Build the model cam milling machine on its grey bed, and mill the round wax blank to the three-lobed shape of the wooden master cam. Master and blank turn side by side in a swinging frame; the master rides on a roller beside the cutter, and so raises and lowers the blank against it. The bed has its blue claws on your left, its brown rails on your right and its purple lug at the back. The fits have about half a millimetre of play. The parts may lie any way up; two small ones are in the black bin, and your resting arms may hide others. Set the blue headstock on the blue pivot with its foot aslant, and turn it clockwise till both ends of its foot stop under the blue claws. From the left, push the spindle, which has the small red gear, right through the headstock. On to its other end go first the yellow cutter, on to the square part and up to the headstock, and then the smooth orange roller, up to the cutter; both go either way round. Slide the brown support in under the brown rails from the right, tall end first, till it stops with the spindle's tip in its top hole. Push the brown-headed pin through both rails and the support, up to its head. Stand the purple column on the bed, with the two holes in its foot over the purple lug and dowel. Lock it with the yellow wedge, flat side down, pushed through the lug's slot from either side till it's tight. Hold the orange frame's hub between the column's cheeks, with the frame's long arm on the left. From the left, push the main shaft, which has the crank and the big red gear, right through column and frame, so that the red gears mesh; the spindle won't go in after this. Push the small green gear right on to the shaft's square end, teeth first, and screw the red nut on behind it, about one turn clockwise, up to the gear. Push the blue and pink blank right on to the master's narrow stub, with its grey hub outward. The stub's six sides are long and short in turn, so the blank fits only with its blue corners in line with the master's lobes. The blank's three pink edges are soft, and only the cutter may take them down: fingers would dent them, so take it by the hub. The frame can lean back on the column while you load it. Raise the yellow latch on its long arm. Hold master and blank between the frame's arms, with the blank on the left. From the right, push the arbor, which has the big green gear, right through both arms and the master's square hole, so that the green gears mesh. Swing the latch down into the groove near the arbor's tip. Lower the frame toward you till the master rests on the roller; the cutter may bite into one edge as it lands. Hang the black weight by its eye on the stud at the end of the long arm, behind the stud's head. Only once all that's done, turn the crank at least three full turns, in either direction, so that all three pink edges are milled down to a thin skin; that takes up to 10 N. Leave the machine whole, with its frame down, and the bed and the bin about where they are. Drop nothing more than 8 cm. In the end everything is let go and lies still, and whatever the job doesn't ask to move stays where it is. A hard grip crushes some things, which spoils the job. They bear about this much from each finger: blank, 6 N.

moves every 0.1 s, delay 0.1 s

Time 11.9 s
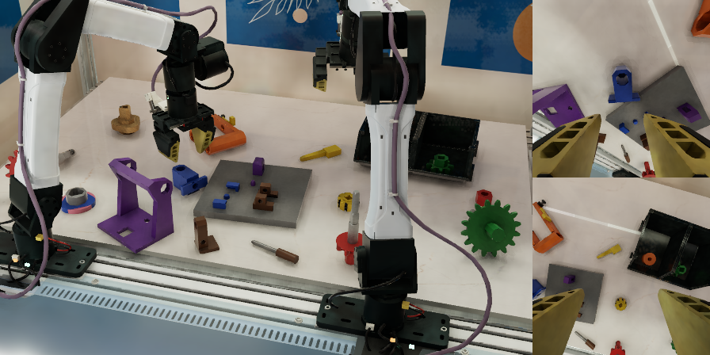C531 R539643566500592538600500500093 L459670549501600501578499563051

L500515504499494503500
L499516503499495503500
L498515503499495503500
L497513503499496503500
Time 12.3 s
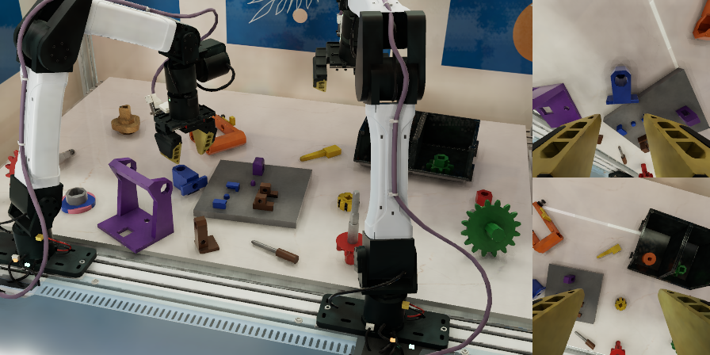C531 R539643566500592538600500500093 L460671550501600501576499564051

L496513502499496503500
L496513502499496503500
L496513502499496503500
L496512502499496503500
L496510501499497503500
